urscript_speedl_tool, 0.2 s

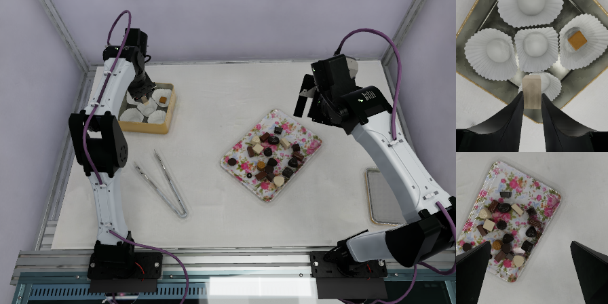R 215 690 498, 9 72 68, 96 10 -24, 87. L -292 826 667, -23 90 38, 83 -2 56, 18. Camera 948, -2 87 49, 100 2 0

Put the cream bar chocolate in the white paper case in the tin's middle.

speedl(in_tool([0.000, 0.000, 0.000, 0.00, 0.00, 0.00]), a=5) # right
rq_move(0) # right
speedl(in_tool([0.053, -0.053, 0.122, 0.20, 0.02, -0.23]), a=5) # left
rq_move(220) # left
